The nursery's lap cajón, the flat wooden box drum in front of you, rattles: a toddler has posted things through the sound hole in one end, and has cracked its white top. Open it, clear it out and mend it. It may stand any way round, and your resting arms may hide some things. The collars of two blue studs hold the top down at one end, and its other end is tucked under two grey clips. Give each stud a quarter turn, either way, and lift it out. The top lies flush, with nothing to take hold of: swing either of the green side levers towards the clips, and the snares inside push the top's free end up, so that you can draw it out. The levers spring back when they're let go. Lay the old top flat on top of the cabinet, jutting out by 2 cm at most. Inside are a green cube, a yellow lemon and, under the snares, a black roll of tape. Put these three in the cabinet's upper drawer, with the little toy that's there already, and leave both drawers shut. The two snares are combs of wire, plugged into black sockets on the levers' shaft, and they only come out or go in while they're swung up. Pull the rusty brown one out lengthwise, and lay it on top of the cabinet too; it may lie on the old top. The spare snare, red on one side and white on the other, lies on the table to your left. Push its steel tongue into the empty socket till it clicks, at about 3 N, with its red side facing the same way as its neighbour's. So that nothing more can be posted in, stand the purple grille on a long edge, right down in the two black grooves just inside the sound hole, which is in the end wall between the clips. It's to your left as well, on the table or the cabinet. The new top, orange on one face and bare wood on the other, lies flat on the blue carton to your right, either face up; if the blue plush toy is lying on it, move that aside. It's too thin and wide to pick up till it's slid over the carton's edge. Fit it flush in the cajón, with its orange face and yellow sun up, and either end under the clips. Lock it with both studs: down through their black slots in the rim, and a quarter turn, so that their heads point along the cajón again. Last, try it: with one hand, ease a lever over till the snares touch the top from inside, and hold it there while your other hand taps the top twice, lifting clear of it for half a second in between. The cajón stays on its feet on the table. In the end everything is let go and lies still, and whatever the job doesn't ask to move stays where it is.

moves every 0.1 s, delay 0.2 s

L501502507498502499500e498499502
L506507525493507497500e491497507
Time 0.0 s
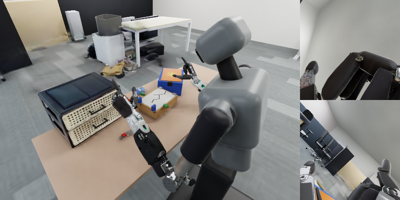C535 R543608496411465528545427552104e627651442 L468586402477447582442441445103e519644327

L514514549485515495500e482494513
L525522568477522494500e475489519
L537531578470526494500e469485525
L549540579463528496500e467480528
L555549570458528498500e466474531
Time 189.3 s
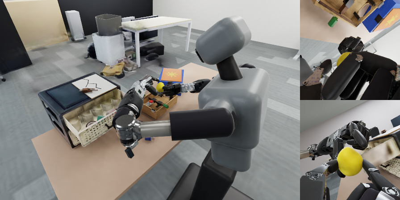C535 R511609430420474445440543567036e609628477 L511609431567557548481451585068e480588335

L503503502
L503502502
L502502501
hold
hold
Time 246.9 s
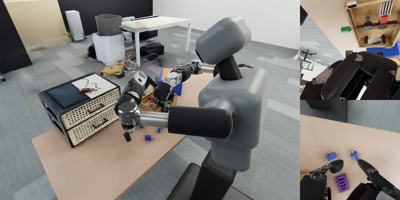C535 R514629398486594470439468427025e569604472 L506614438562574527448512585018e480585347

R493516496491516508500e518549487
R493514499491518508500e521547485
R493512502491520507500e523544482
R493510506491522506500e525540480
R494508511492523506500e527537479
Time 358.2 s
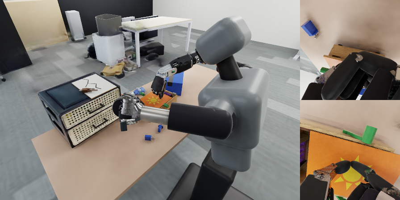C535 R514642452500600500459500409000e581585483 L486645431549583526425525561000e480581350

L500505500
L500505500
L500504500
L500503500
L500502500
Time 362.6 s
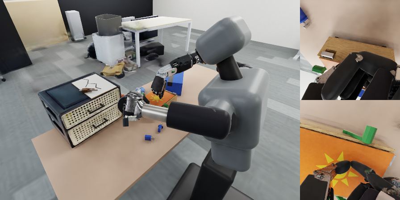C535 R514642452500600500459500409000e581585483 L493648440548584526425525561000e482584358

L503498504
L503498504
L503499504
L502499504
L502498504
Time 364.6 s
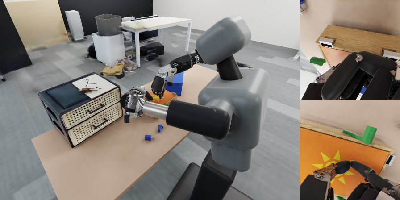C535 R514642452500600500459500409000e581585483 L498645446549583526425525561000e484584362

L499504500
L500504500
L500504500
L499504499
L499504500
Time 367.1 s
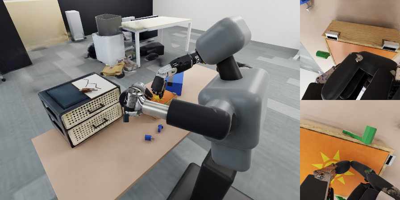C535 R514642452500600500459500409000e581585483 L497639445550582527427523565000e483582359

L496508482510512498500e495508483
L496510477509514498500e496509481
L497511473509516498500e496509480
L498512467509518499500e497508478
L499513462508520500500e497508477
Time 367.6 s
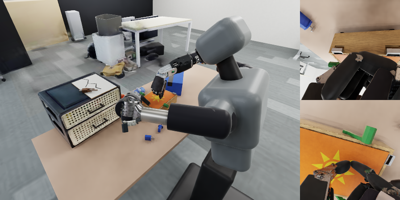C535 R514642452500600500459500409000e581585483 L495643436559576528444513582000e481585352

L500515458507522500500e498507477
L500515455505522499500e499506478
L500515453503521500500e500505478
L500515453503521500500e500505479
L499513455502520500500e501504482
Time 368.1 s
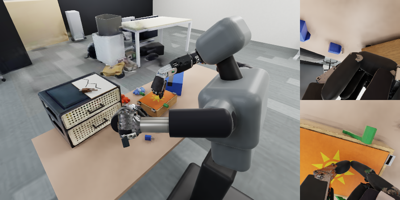C535 R514642452500600500459500409000e581585483 L495651412568573510485501599000e480589340

L499511460501517501500e501502484
L499509467500514501500e501502487
L499507475500510500500e501502491
L499504486500506500500e501501495
L500501494e500500498
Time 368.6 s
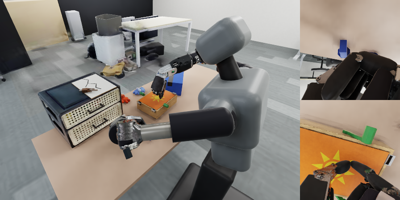C535 R514642452500600500459500409000e581585483 L495656394568573492513499599000e480590332

hold
hold
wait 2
L500503500500500500537
L500506500500500500537
L500507500500500500522
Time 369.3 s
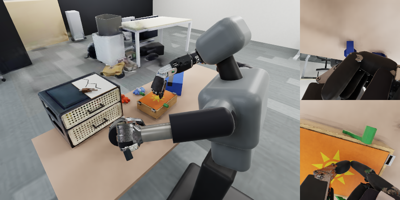C535 R514642452500600500459500409000e581585483 L495657392567573489517499599011e480590331

L500506500500500500507
L500505500500500499505
L500505500
L500505499
L500505499
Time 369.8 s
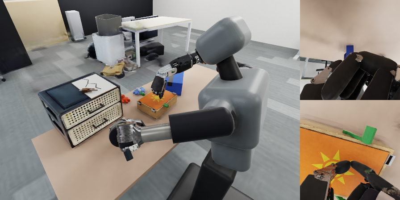C535 R514642452500600500459500409000e581585483 L495659392567573489517499598030e480592332

L500505500
L500505500
L500505500
L500505500
L500505500
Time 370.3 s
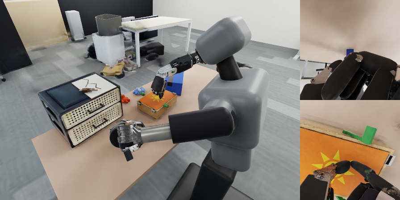C535 R514642452500600500459500409000e581585483 L495662392568573489517499599030e480593333

L500505499
L500504499
L500504500
L500503500
hold
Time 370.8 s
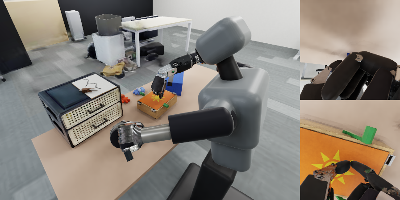C535 R514642452500600500459500409000e581585483 L495663392568573489517499599030e481594333

hold
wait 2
L501500500500500500467
L500500500500500500467
L500500500500500500491
L500500500500500500494
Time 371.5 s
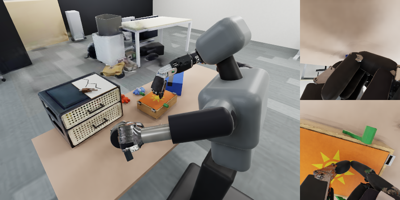C535 R514642452500600500459500409000e582585483 L495664392568573489517499599013e481595333

L500500500500500500494
L500500500500500500494
R503498507500503500500e506498502
R510492525500511500500e519492508
R520486545501520500500e535485512
R529482556501526500500e545481513
R534481555500527500500e548481509
R532484545500523500500e543485505
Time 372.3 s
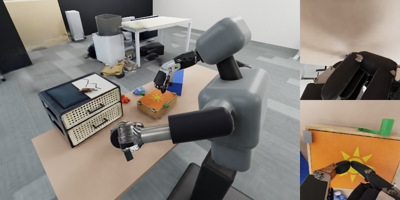C535 R522637468500600500437500423000e592581486 L495664392568573489517499599013e481595333

R522489527500515500500e528491502
R509495510500506500500e511496500
R501499501
hold
hold
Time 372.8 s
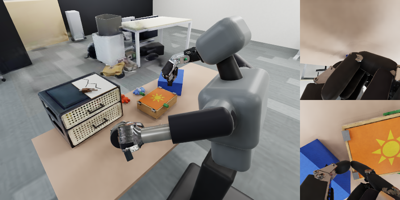C535 R531632481500600500420500439000e606576488 L495664392568573489517499599013e481593333

hold
L500477500
L500455500
L498467502
L500490501
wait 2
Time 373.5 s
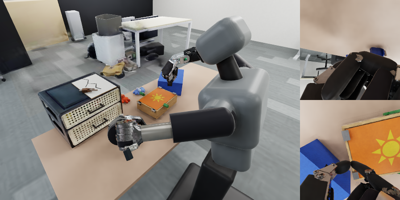C535 R531632481500600500420500439000e606576488 L495653392568573489517499598013e480588330

hold
L500499500499500502494e500499499
L499499498499502505494e500497497
L498498495499505509494e500495495
L497498493498506514494e501492493
L496496493499507517494e501491491
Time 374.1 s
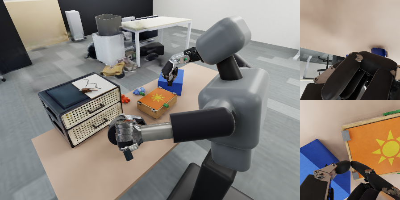C535 R531632481500600500420500439000e606576488 L495653391564576487520501598013e480587329

L493494493500508521494e502489490
L490491494500509524494e502488489
L488487496502508527494e503488488
L486484499504507529494e504487487
L485480502506507530494e504487487
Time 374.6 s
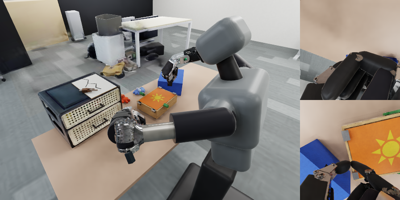C535 R531632481500600500420500439000e606576488 L491650387528594479531512594013e481582324

L485475505508507530494e505488487
L486472507510506528494e505488487
L488470509511505527494e505489488
L490469509511504525494e505490489
L493471508511503521494e505492490
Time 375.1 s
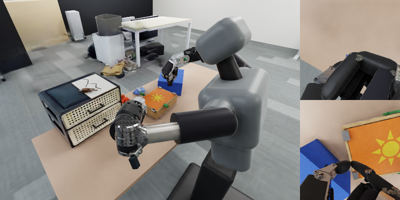C535 R531632481500600500420500439000e606576488 L482638389473596492533518593013e483576318

L496474507510503517494e504493492
L498480506508502512494e503495494
L499488504505501507494e502497497
L500495501502500503494e501499499
L500498500
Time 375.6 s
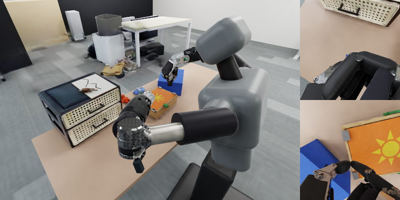C535 R531632481500600500420500439000e606576488 L479626392444582509533512593013e485572314

hold
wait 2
L498500504501501501494e499502503
L494503515503502504494e495507510
L490506530506504506494e490513521
L489510542508507508494e488519530
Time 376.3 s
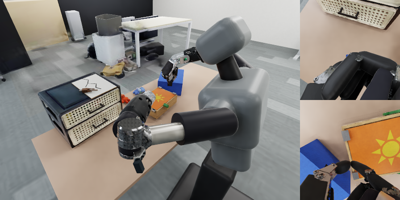C535 R531632481500600500420500439000e606576488 L478625395441579512534511593013e484574317

L490512552510508511494e488524538
L494514558510509512494e490527544
L500515562511511512494e494529547
L507514563511512513494e499529547
L513514560510512513494e503528546
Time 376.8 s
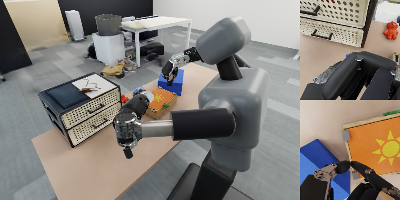C535 R531632481500600500420500439000e606576488 L474631423430561536547502588013e480585334

L518513553509511511494e507525542
L519510544508510509494e509520535
L518507533506508507494e508515527
L511504520503505505494e506509516
L505502508e502503507
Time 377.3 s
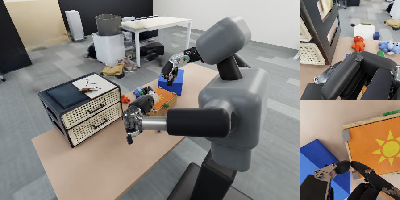C535 R531632481500600500420500439000e606576488 L482636448429539558563500578013e482596353

hold
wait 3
L500502500
L500503500
L500504501
L500505501
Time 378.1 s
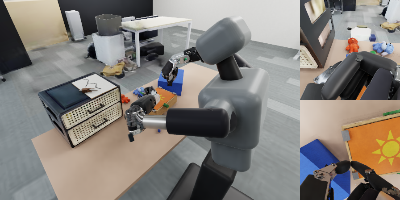C535 R531632481500600500420500439000e606576488 L483637450429537560564501576013e483598356

L499505500
L499505500
L500504500
L500504500
L500505500500501500494
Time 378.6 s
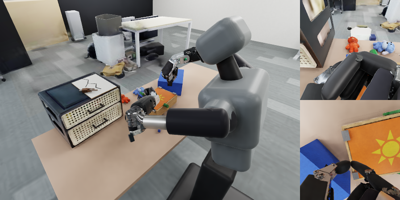C535 R531632481500600500420500439000e606576488 L483639450429538560564501576013e484599357

L500505500
L500505500
L500503500
hold
hold
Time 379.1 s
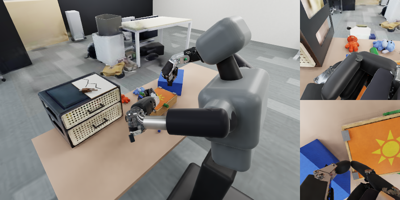C535 R531632481500600500420500439000e606576488 L483641451429538560565501576013e484600357

hold
hold
L501500499
L502500498
L503500497
L503501498
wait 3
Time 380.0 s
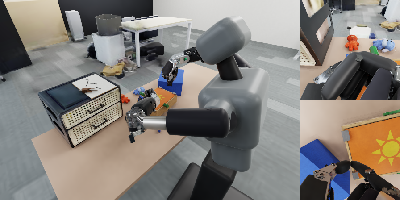C535 R531632481500600500420500439000e606576488 L484641450429537560565501576013e484600356

hold
L501500499
L502500498
L502500499
hold
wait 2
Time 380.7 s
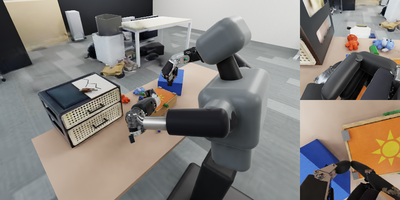C535 R531632481500600500420500439000e606576488 L484641449429537560565501576013e484600356

L501500499
L502500498
L501500498
hold
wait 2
L499501500497500496494
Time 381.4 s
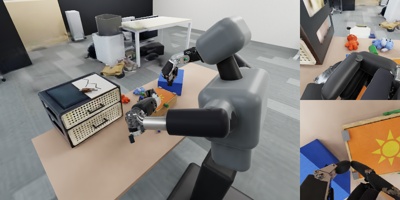C535 R531632481500600500420500439000e606576488 L485641449430537560565500576013e484600356

L498501501494500492494
L497501502493500492494
L497502502493500492494
L497502502492500492494
L497501503493500492494
L498501503494500493494
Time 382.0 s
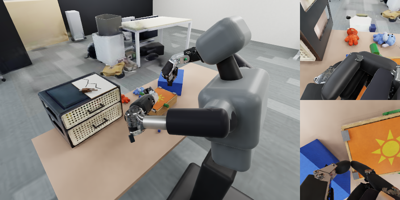C535 R531632481500600500420500439000e606576488 L483641450436554555565500576013e484599357

L498502502495500494494
L498502503495500494494
L498502503495500494494
L499499503498500497494
L500498502
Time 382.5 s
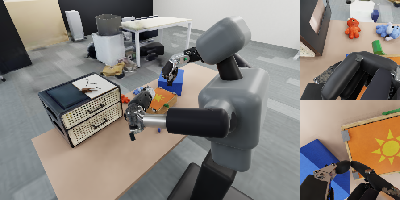C535 R531632481500600500420500439000e606576488 L482643451443567548565501576013e484598358

L500498502
L500498502
L500498502
L500497501
L500498501
L500498501
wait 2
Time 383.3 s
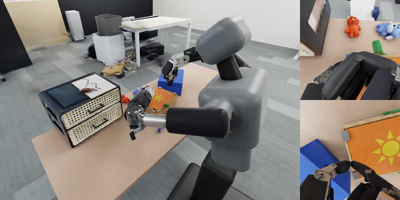C535 R531632481500600500420500439000e606576488 L482643451444567548565500576013e484598359

L500501500
L500503500
L500504500
L500506499
L500506499
L500506499
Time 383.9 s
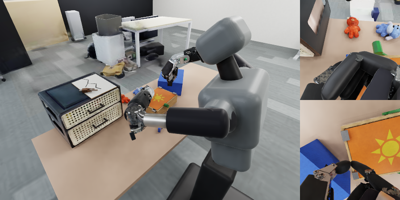C535 R531632481500600500420500439000e606576488 L482643451444567549565500576013e484598359

L500505499
L501504499
L500503499
L500503499
L500503499
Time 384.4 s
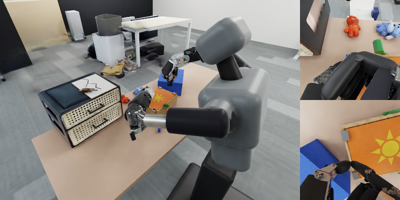C535 R531632481500600500420500439000e606576488 L482644451444567549565500576013e484599359

L500502499
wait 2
L500501499500494500494
L500500499500487500494
L501500500500486500494
L500500500500486500494
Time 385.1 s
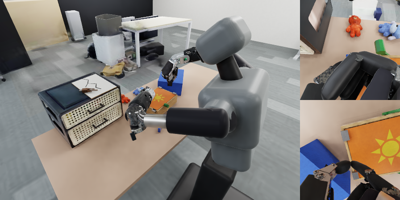C535 R531632481500600500420500439000e606576488 L482645451439567543558500582013e485600360

L500500500500486499494
L500500500500486499494
L500500500500485500494
L500500500500485500494
L499500500500492500494e502493508
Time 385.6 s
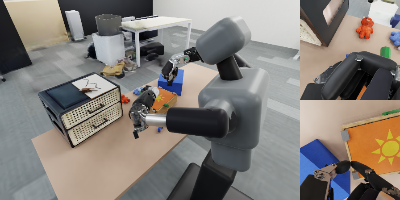C535 R531632481500600500420500439000e606576488 L482645451430567526534500594013e487602364

Le499492504
hold
hold
L499500499499500492525
L499500499499501485525
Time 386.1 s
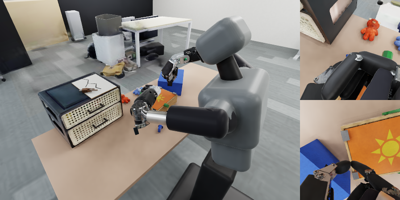C535 R531632481500600500420500439000e606576488 L482645451429567521528499596013e488601367

L499500500500501483512
L499499500500501484506
L499498500500501484505e497492497
L499498500500501483500e497491498
L497497500499501484500
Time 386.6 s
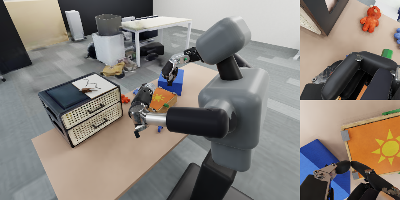C535 R531632481500600500420500439000e606576488 L483645451450584521529493595024e487602365

L498499500500501484500
L499499500500501483500
L499499500499501483500
L499499501500501483500
L500499501500501483500
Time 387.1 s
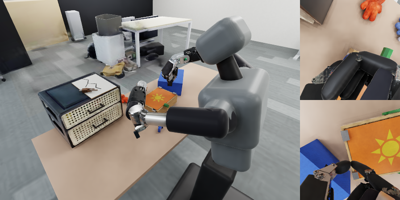C535 R531632481500600500420500439000e606576488 L482645450482596521528485595024e487601364

L500499501500500483500
L500499501500501484500e502497506
L499500501500501484500e502496507
L499498501499501484500
L500499501500500490500
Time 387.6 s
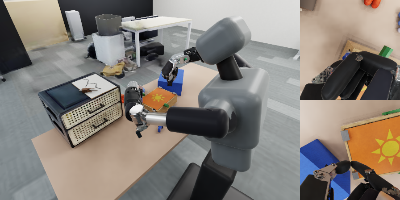C535 R531632481500600500420500439000e606576488 L482645451513597520524477594024e488602366

L499498502
hold
hold
hold
hold
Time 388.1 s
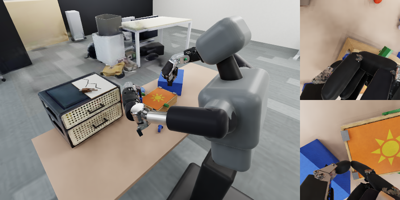C535 R531632481500600500420500439000e606576488 L482645451521596520522475594024e489602367

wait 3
L500500500500500500473
L500500500500500500473
L500500500500500500494
L500500500500500500494
L500500500500500500494
hold
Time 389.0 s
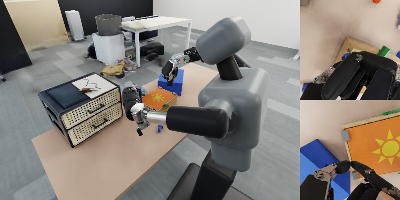C535 R531632481500600500420500439000e606576488 L482645451521596520522475594013e488602367

L500500500500492500494
L500500500500484500494
L501500499500482500494
L501500499500482500494
L501500499500481500494
L501500499500481500494
L500499499500482500494
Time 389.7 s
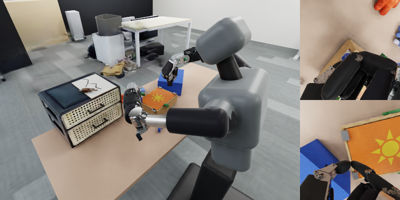C535 R531632481500600500420500439000e606576488 L482645451513596526489475596013e487604363

L500499499500482500494
L500500499500481500494
L500500499500481500494
L500500500500482500494e499500498
L500500500501482500494e500501499
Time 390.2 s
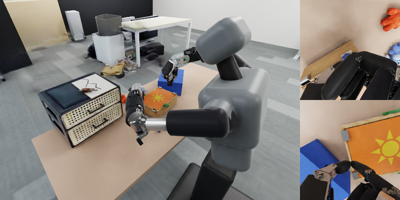C535 R531632481500600500420500439000e606576488 L482645451505596528459476588013e487606360

L500500499500482501494
L501500499500481500494
L501500500500481500494
L500500500500482500494
L500500500500490500494
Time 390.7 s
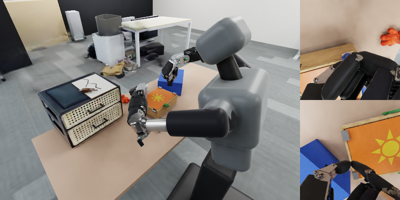C535 R531632481500600500420500439000e606576488 L482645451494596528431476568013e488608360

L500500499501494498494e512522501
hold
hold
hold
L500500500500500500526
